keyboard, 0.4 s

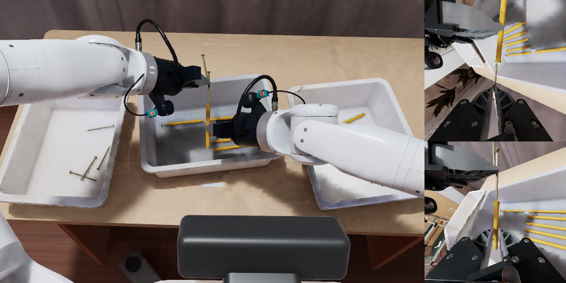R -4 704 454, -70 58 41, 71 58 40, 7. L -15 644 537, 72 58 38, -69 64 34, 4. Camera 835, 0 86 51, 100 0 0

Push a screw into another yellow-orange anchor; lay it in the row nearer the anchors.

R> x7 L> s1 x4
